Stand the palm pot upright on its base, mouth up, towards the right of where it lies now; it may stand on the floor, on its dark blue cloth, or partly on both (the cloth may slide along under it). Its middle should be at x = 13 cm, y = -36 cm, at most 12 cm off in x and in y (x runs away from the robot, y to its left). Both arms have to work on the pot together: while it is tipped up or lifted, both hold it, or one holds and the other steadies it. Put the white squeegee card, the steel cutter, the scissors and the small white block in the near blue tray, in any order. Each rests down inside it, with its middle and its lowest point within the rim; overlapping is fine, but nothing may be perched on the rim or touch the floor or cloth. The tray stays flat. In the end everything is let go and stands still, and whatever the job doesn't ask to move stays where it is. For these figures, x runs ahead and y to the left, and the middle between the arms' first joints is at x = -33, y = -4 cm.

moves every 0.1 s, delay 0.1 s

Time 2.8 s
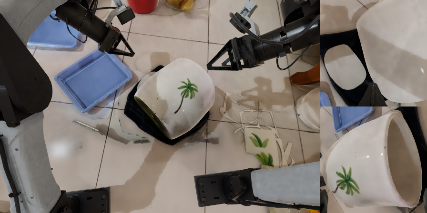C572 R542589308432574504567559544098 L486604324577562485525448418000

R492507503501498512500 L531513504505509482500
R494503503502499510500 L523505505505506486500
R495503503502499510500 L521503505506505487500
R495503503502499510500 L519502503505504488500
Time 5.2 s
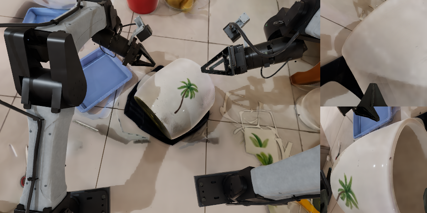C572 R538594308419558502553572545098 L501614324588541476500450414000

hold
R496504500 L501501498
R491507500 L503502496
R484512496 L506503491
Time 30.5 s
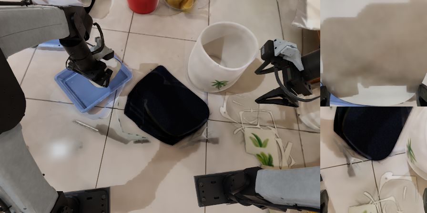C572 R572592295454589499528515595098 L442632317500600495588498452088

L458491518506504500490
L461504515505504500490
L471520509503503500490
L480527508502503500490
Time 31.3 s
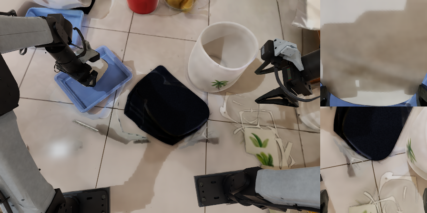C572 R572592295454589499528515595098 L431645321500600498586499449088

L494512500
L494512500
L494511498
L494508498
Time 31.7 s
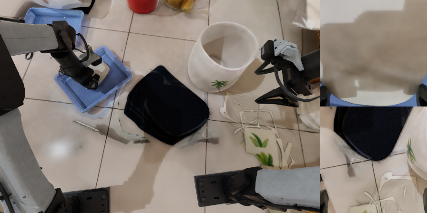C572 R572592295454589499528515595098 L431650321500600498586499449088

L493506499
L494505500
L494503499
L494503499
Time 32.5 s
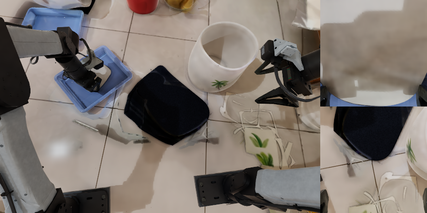C572 R572592295454589499528515595098 L431655321500600498586499449088

L494499500
L494499500
L494499500
L494499500
L494499500
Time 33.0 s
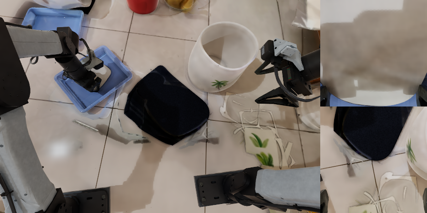C572 R572592295454589499528515595098 L431655321500600498586499448088

L495499500
L495499500501499500514
L495499500501499500511
L495499499500499500509
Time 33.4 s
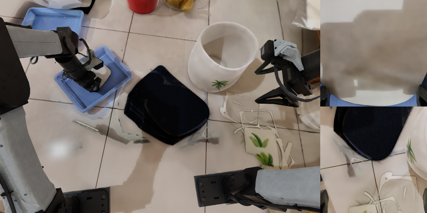C572 R572592295454589499528515595098 L430655321500600499586500448097

L496499498
L498498499
L501499499
L503490500
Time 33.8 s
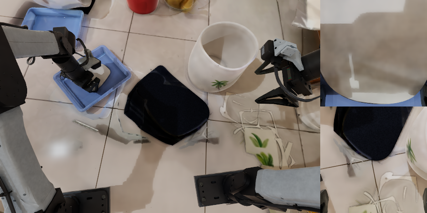C572 R572592295454589499528515595098 L429655321500600499586500449097

L503482501
L503468501
L502454506
L501442515507500500500
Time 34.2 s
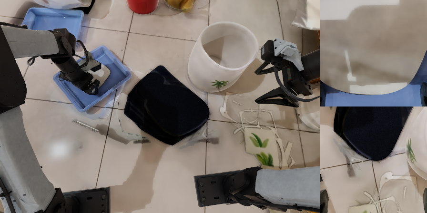C572 R572592295454589499528515595098 L429651315501600491586494449098

L500433522510500501500
L500431523510500501500
L500432523510499501500
L500440515510492501496
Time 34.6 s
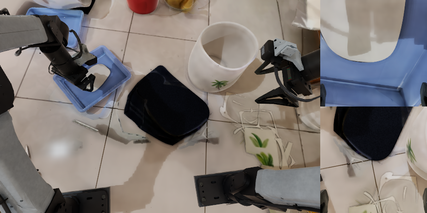C572 R572592295454589499528515595098 L429638316501600491586495449098

L501446508510485502500
L502460499509478502492
L503474490506474501494
L503488484504471501491
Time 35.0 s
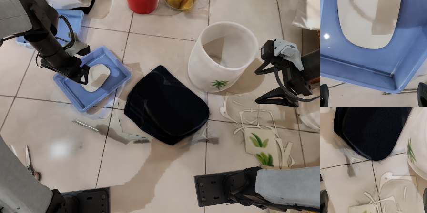C572 R572592295454589499528515595098 L430628314500600495593498463089

L503493485504470501494
L502493485505469501492
L501492486506469501494
L501492486506468501491
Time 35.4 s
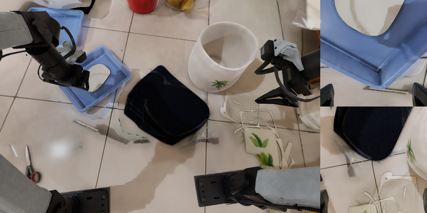C572 R572592295454589499528515595098 L431631306500600494599499489078

L501493486505468501494
L501493487505468501492
L501494487505469501494
L501495487505469501491
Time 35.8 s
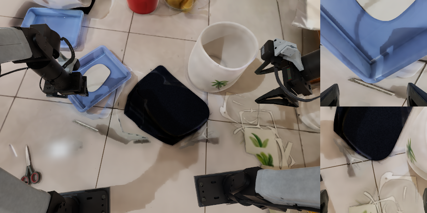C572 R572592295454589499528515595098 L431634299500600494598501518067

L501495487505469501494
L501496487505468501492
L501496487505468501494
L501497487505468501491
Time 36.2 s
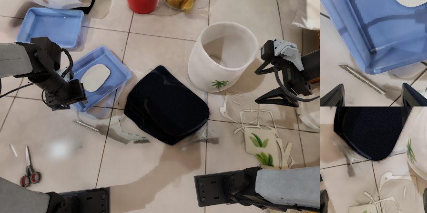C572 R572592295454589499528515595098 L432637292500600494589502545056

L501498487505468501494
L501499487505468501492
L501499487505468501494
L501499488505470501492
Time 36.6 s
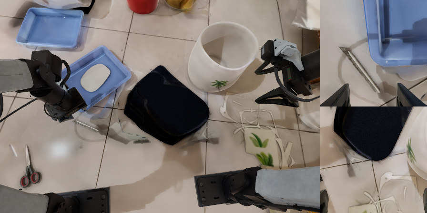C572 R572592295454589499528515595098 L432640285500600495573504569046

L501498490505473501494
L500497495505477501500
L500496498505481500495
L499496500505484500500
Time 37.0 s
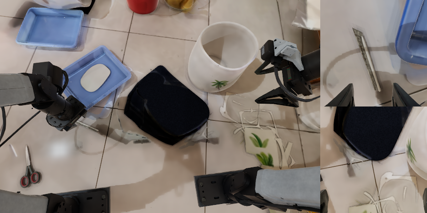C572 R572592295454589499528515595098 L432643279500600495556504583038

L500496501505486500500
L500496502505487501500
L500494504504490501500
L500495505504491501500
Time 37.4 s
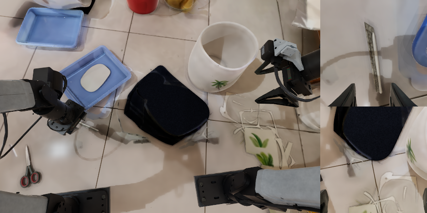C572 R572592295454589499528515595098 L432644277500600495546504589036

L500496505505492500500
L500496505505493500500
L500495505504495500500
L499493508504496500500
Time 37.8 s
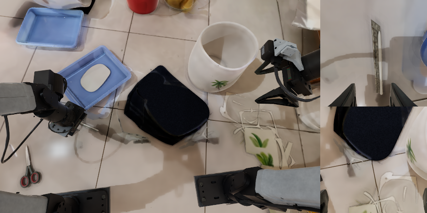C572 R572592295454589499528515595098 L432645276500600495542504591036

L499493508504497500500
L499493508504497500500
L499493508504498501500
L499493508504498501500
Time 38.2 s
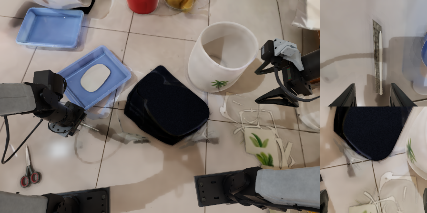C572 R572592295454589499528515595098 L432645276500600496540503592036

L499495506503499500500
L500498504
L500499502
L500499502
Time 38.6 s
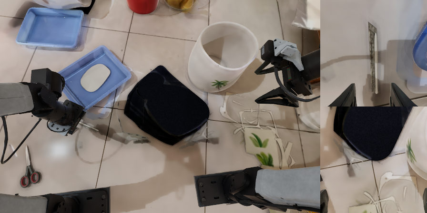C572 R572592295454589499528515595098 L432644278500600498539501592036

L500499502
L500499502
L500499502
L500499502
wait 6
L500503501
L500506501
L500508500
L500511496
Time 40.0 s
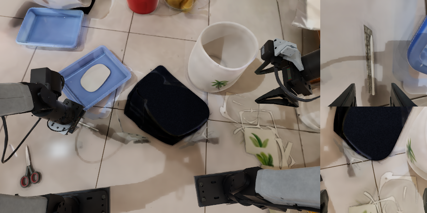C572 R572592295454589499528515595098 L432644280500600501539499592036

L501514494
L502517490496499500500
L502519488495499500500
L502519486495499499500
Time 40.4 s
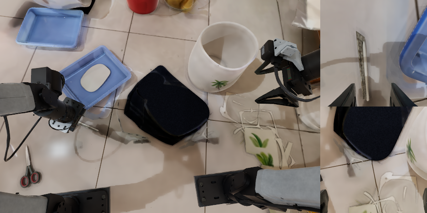C572 R572592295454589499528515595098 L431645282499600505538496592036

L503520484494500499500
L504517483494500499500
L504518481493500499500
L504519481493500499500
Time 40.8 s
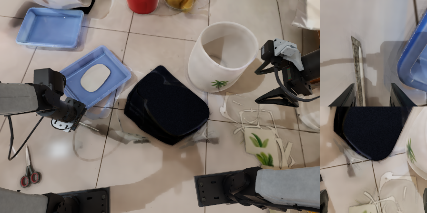C572 R572592295454589499528515595098 L431647283499600505538495592036

L504521480493500499500
L504521480493500499500
L504520480493500499500
L504520480493500499500
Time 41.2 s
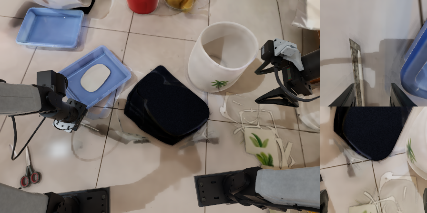C572 R572592295454589499528515595098 L431651283499600505538496592036

L504520480494500499500
L504520480494500499500
L504520480493500499500
L504518480493500499500
